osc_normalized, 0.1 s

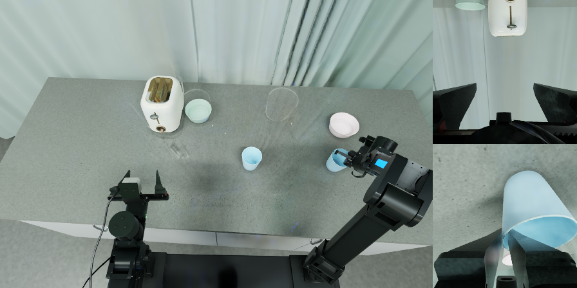R 377 -478 75, 48 -13 -87, 46 88 12, 6. L 246 261 249, 100 3 -9, -3 100 2, 83. Camera -28 20 923, 49 3 -87, 2 -100 -2

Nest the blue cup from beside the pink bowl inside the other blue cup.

[0.002, 0.000, 0.014, -0.007, -0.003, 0.009, 1.00, 0.000, 0.000, 0.000, 0.000, 0.000, 0.000, -1.00]
